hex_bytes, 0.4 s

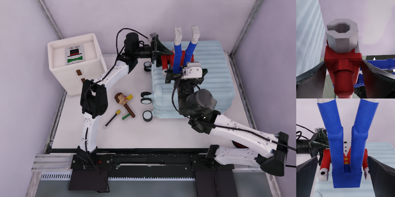R 109 531 465, 0 -24 97, 100 -1 0, 84. L 78 634 614, 100 0 -1, 0 -100 0, 56. Camera 971, -3 85 52, 100 4 0

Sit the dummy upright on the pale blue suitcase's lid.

8978195FF8098117EA01380F7FD8027FE7F0803D2B
